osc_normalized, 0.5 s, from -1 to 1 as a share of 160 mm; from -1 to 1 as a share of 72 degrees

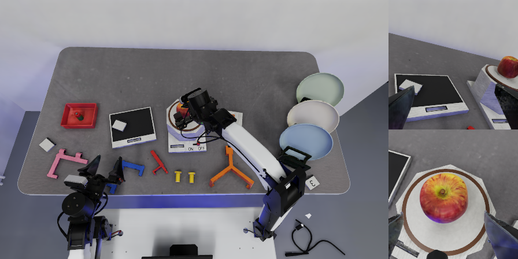R 413 -22 191, 56 32 -76, 50 -86 1, 85. L 229 258 182, 97 -23 -11, -18 -93 33, 86. Camera -1 -6 942, 41 -4 -91, -2 -100 3

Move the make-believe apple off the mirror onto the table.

[0.181, 0.123, -0.255, 0.000, 0.000, 0.000, -1.00, 0.000, 0.000, 0.000, 0.000, 0.000, 0.000, -1.00]
